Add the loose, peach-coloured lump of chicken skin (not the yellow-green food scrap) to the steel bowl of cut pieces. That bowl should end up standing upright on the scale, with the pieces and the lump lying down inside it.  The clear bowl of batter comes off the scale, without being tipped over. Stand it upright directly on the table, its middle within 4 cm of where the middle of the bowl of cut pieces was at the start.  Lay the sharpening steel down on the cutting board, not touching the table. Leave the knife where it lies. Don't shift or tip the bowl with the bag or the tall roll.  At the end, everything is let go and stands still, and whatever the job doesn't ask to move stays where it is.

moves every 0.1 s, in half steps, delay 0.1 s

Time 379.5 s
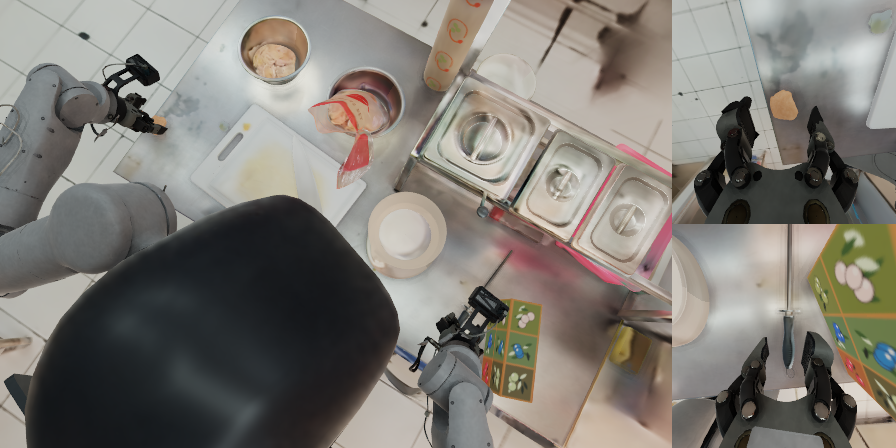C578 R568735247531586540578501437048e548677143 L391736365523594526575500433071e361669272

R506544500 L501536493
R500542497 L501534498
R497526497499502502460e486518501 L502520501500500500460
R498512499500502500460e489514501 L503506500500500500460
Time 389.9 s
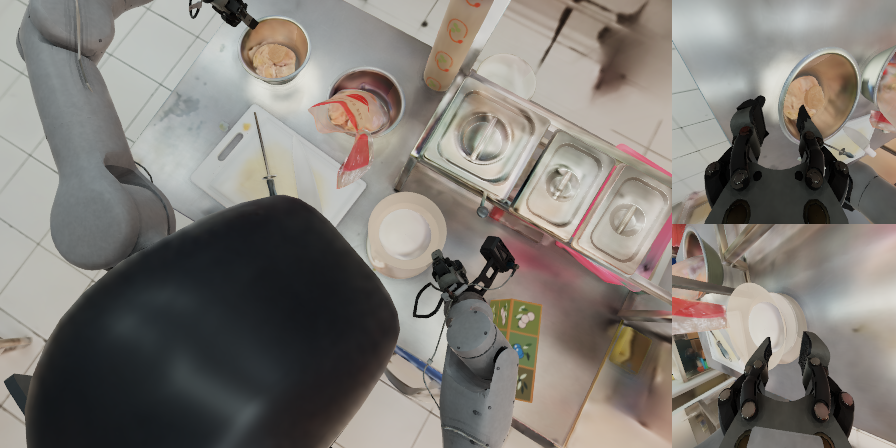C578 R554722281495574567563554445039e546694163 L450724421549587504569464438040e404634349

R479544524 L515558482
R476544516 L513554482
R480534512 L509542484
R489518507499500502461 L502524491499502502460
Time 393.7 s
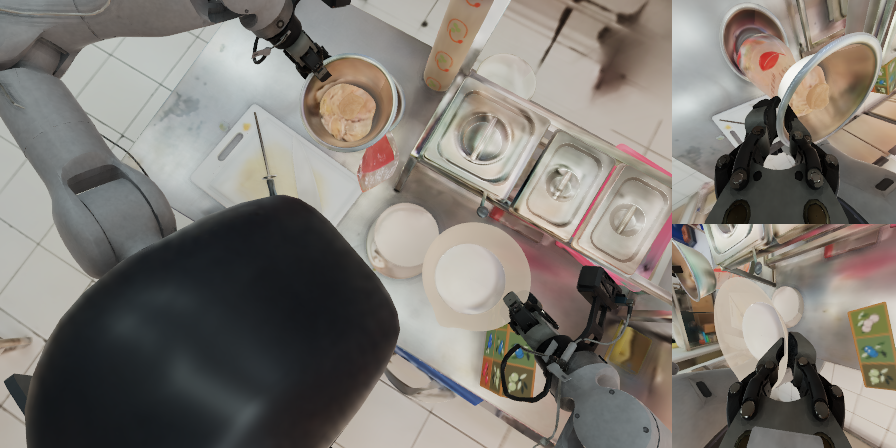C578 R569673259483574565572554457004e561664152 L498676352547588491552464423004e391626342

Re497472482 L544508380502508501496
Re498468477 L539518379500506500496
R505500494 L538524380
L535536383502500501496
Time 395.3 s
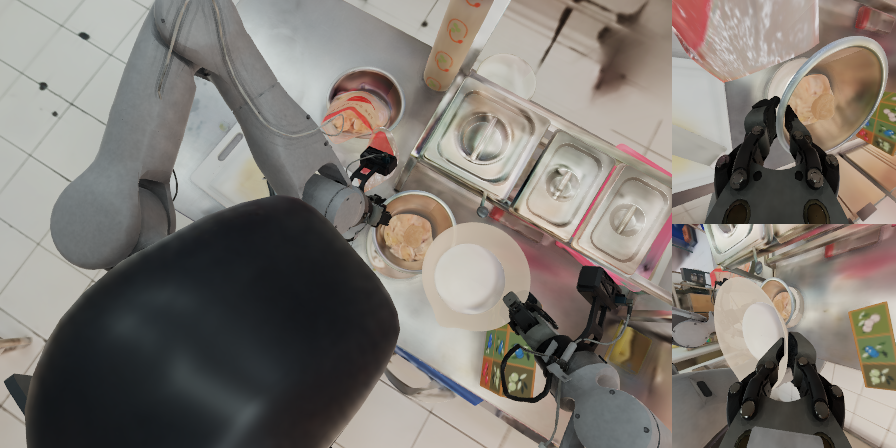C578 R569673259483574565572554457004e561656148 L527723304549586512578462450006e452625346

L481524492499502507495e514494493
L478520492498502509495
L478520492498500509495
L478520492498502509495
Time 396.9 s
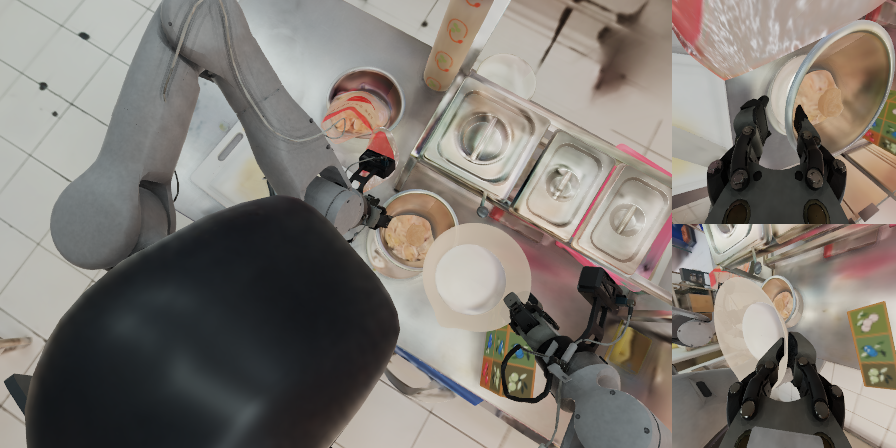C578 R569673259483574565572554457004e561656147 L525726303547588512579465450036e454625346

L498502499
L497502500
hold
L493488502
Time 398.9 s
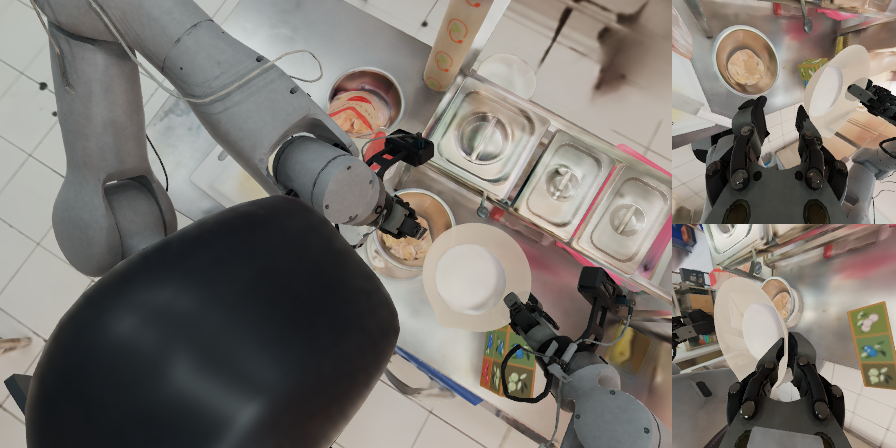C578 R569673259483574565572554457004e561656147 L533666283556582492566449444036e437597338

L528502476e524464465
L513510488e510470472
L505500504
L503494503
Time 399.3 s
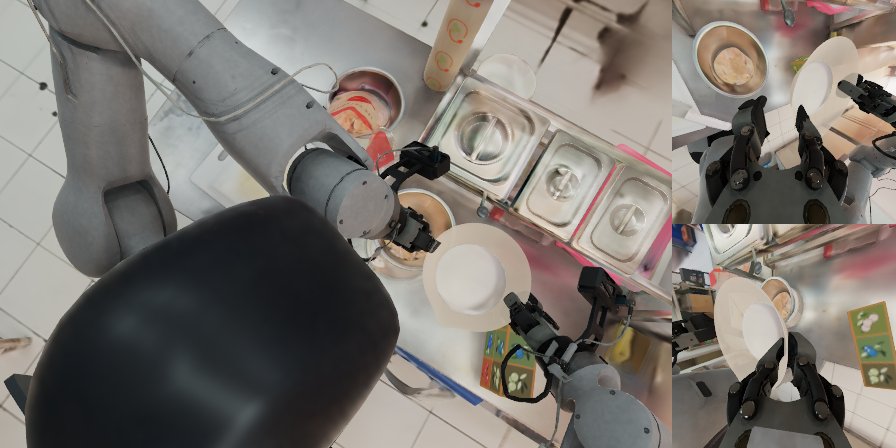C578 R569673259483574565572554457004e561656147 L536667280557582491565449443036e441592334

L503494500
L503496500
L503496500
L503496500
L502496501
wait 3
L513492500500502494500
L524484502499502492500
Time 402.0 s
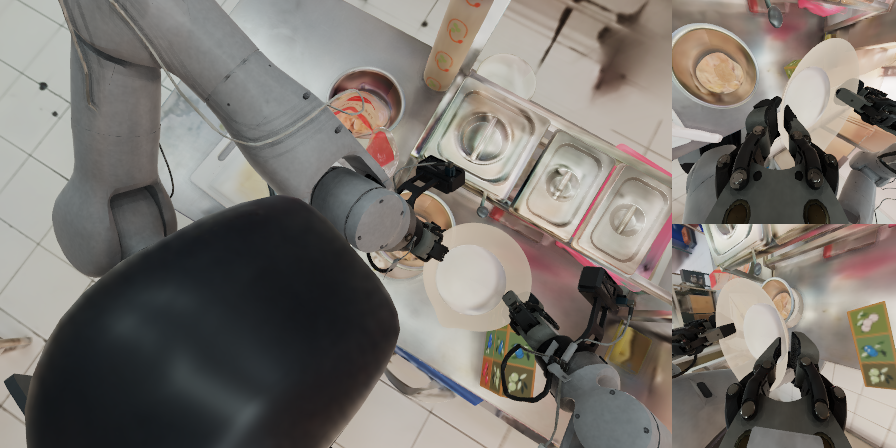C578 R569673259483574565572554457030e561656147 L544673277561579491562446443002e449592330

R501502498500500500506
R503500500
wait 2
R505490497
R511478493
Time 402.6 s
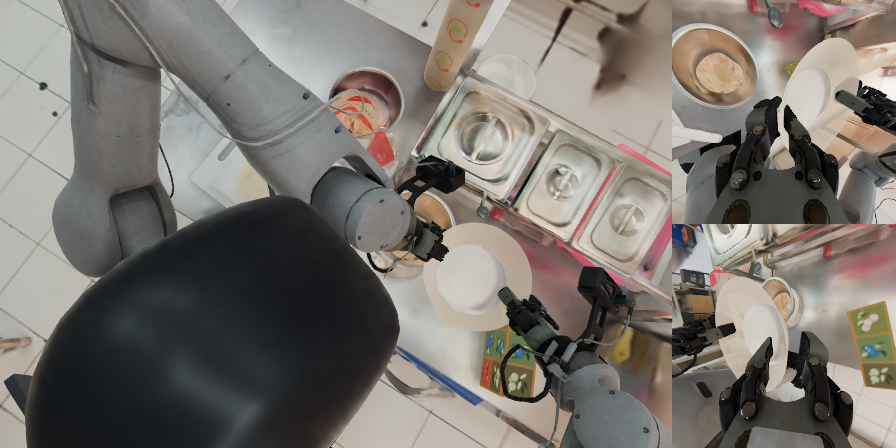C578 R569673258483574565572554457036e561655148 L544673277561579491562446443002e449592330

R527458483
R539444475
R550456459 L491500511
R553476446 L483500520
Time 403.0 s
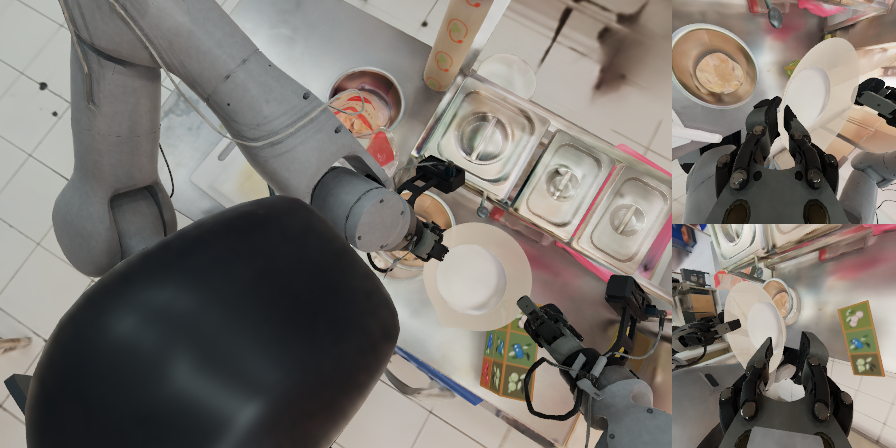C578 R576665253483574565572554457036e561653147 L543673278561579491562446443002e447592331

R543494452e480476468 L467498543500504500498
R530500468e485480474 L451496561500508500498
R515500482 L435496584500506500498
R506500492 L426496594498506499498
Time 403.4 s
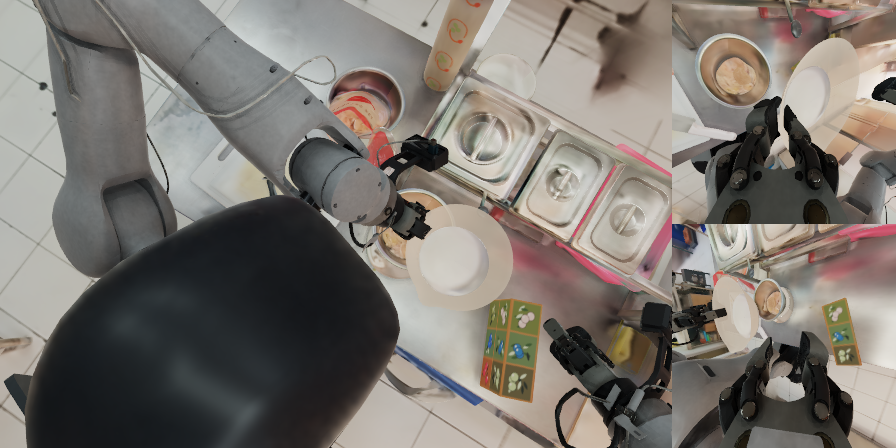C578 R582664246484574565572554457036e558650143 L534672289560579489559446439002e432597337

L424496600
L422498602498500499498e364556516
L425498602e371564504
L427496603
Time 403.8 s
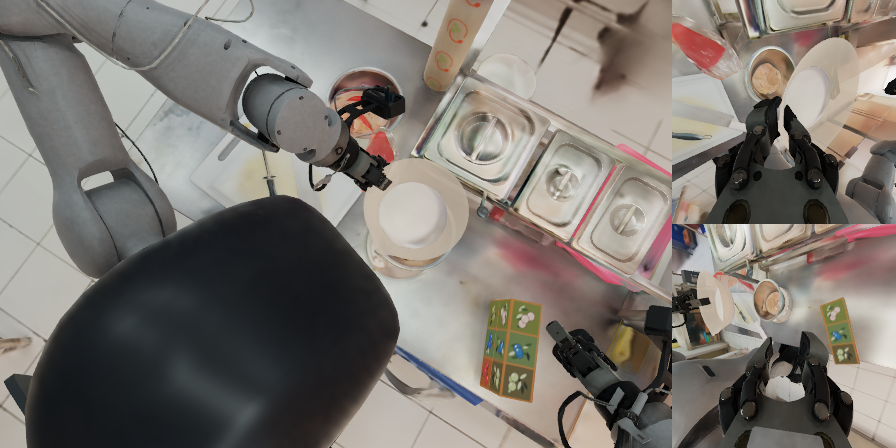C578 R582664246484574565572554457036e558650143 L518672310560579487557446438002e406610342

L429498603498492499498
L432500605498488499498
Re497488495 L435502605497488497498
Re497488495 L440504606497486497498
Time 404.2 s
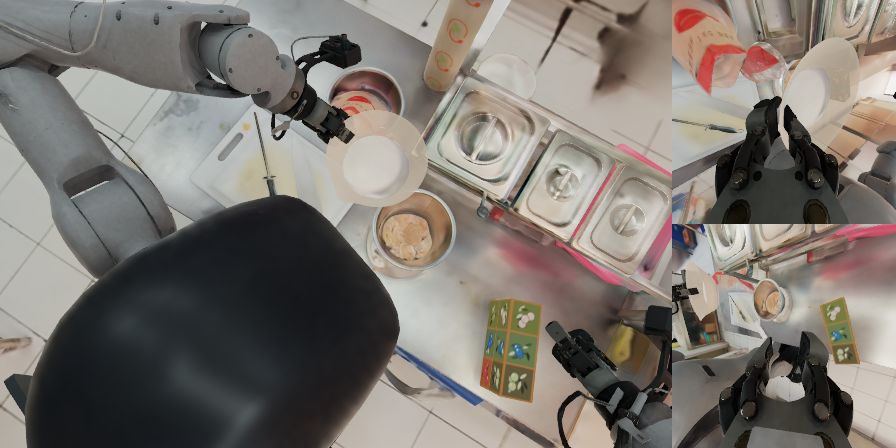C578 R582664246483574565572555457036e558649142 L502674333560580491561447440002e387631340

R503496500 L441508604497482497498
L441512607497480497498
L441520607497480497498
L440528606498480499498
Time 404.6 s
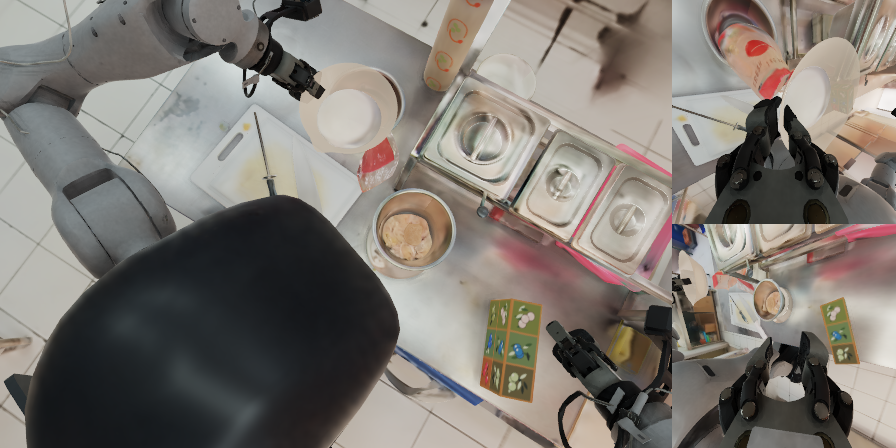C578 R582664246484574565572554457036e558648142 L490676355561579498567446448002e380652335

L438538605497480500498
L439546603497480500498
L440556599497480500498
L439562595497482500498e486504486
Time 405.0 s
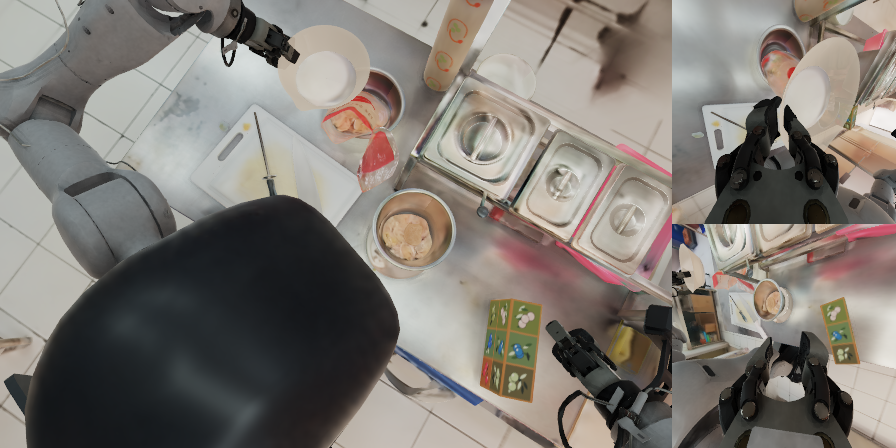C578 R582664246483574565572554457036e558648142 L478685376562579506573446458002e377658330

Re495490493 L440570590499484502498e489500488
Re495490493 L439578582497486503498
L440588575497490500498
L440594572497492500498
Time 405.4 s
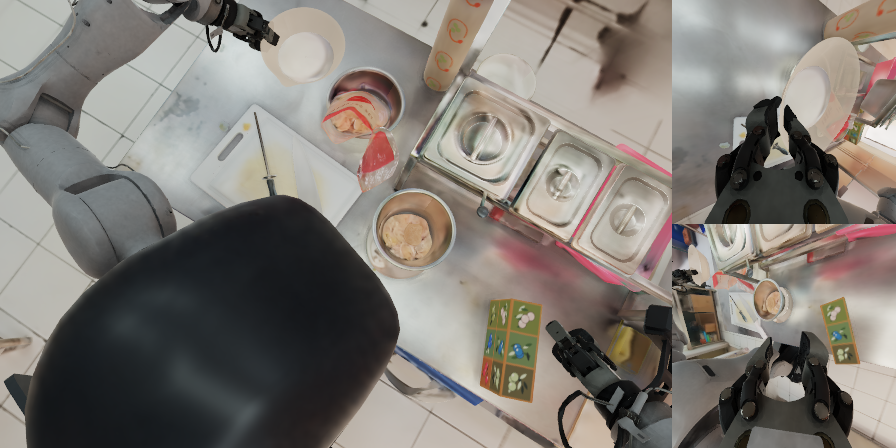C578 R582663246484574565572554457036e558647142 L466700394561578511576446464002e376659329

L440598565496492502498
L446596561499494502498
L448600556
L449602551499496502498
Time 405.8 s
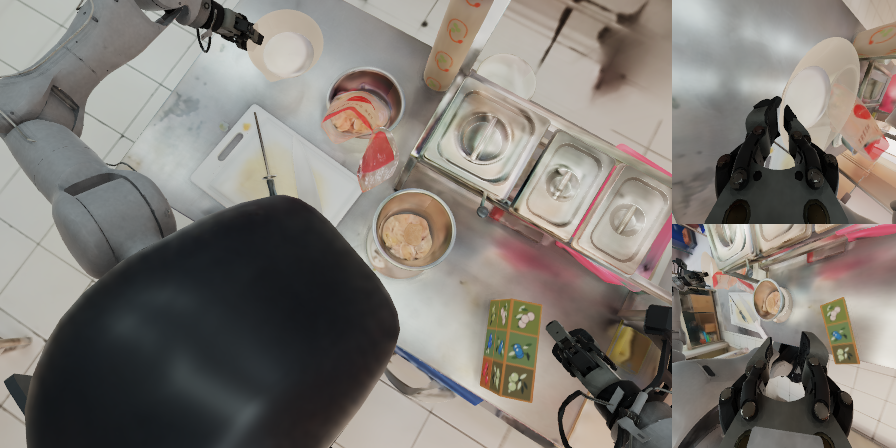C578 R582664246483574565572554457036e558647142 L455721407561578513577446466002e378660331

L463590537
L478574526
L493548512
L499530504
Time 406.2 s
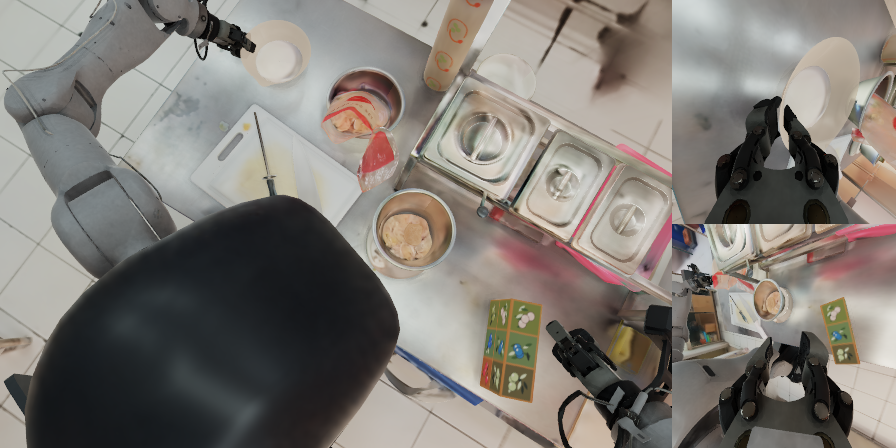C578 R582664246483574565572554457036e558647142 L449737412560579513578447468002e383663333

L503510503
hold
hold
hold
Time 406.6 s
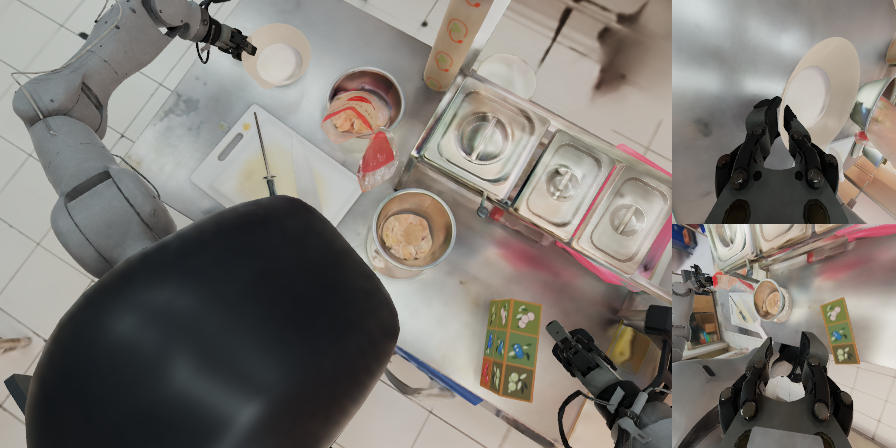C578 R582664246483574565572554457036e558647142 L449738413560579513578446468002e384665333

L502500501500498500535
L500500500500498500535
L501500498500500500526
L498502499499500502507
hold
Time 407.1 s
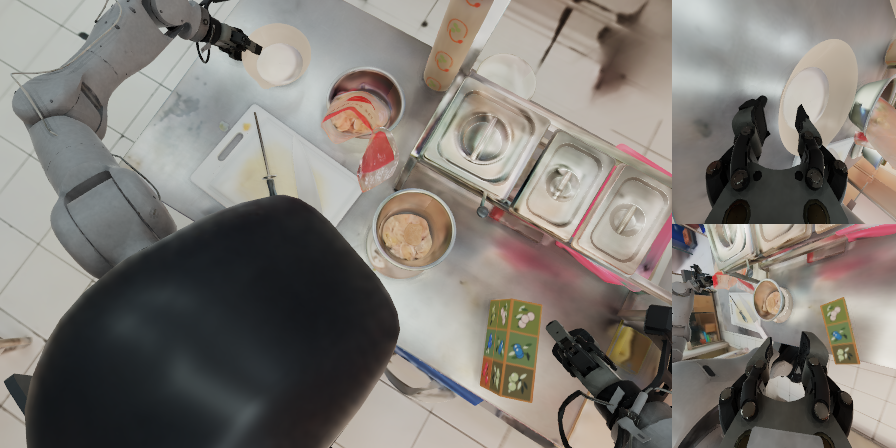C578 R582664246483574565572554457036e558647142 L450738413560579514578446468036e384665333

hold
hold
L493488502
L486478504
L468460510
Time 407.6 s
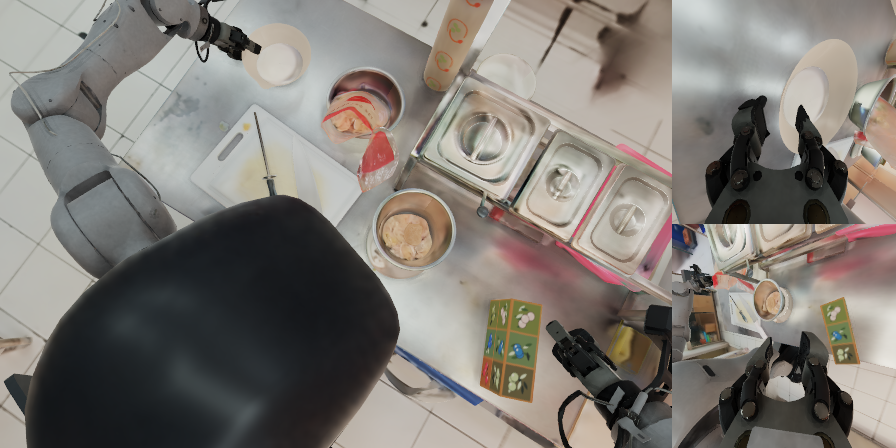C578 R582664246483574565572554457036e558647142 L448736413559579514578447468036e383663333

L451448511
L445438506
L451436496
L466454490
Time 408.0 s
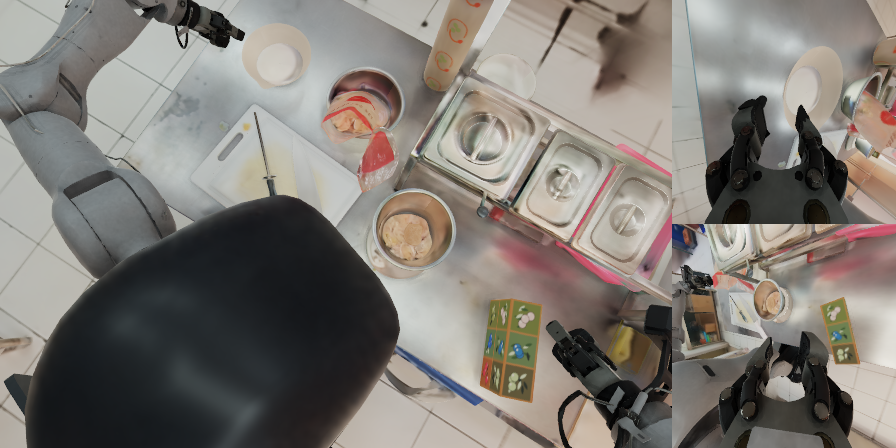C578 R582664246483574565572554457036e558647142 L439723414560579514578447468036e379657332

L478468495
L488488495
L497496497
hold
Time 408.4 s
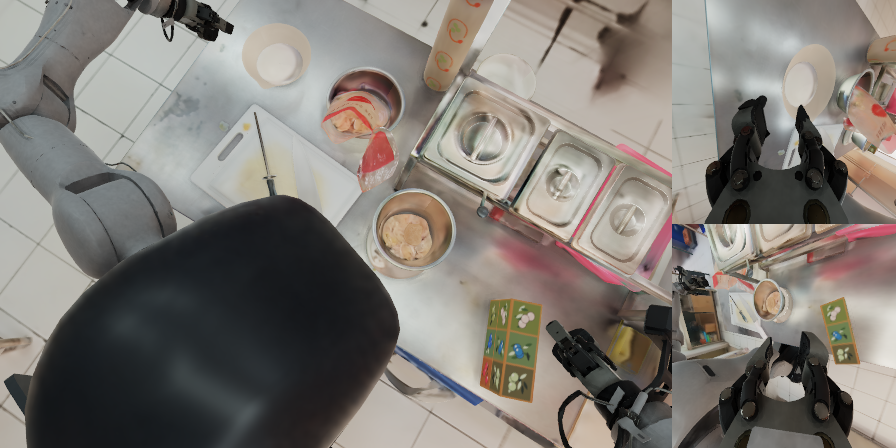C578 R582664246483574565572554457036e558647142 L436719414560579514578447468036e376656330

hold
hold
hold
hold
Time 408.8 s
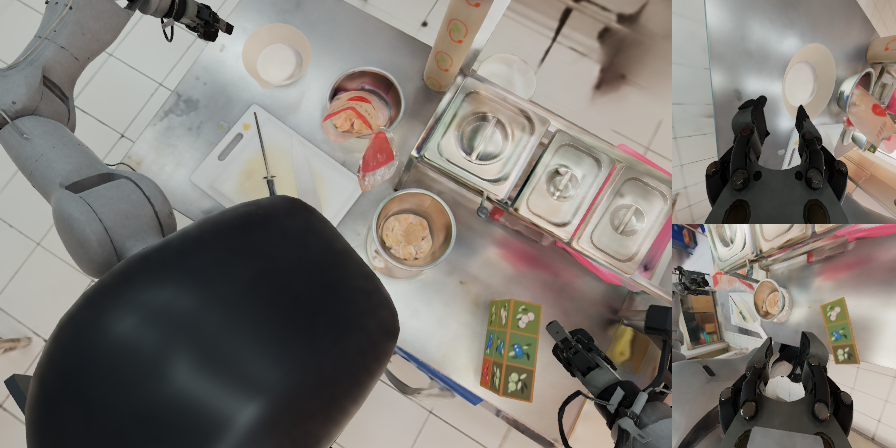C578 R582664246483574565572554457036e558647142 L436719413560579514578447468036e376656330

hold
hold
hold
hold
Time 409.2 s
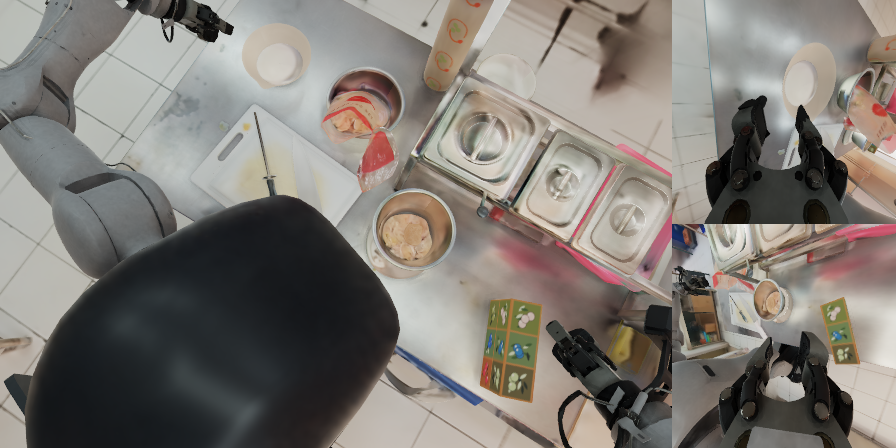C578 R582664246483574565572554457036e558647142 L436719413559579514578447468036e376656330

hold
hold
hold
hold
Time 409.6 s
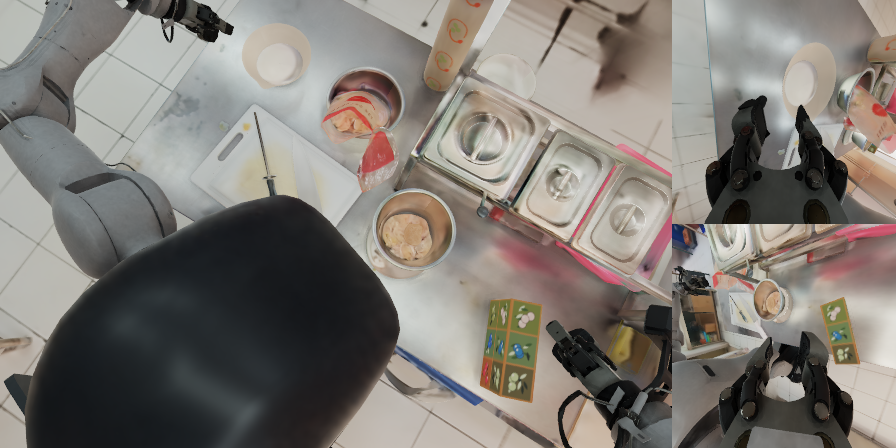C578 R582664246483574565572554457036e558647142 L436719413559579514578447468036e376656330

done
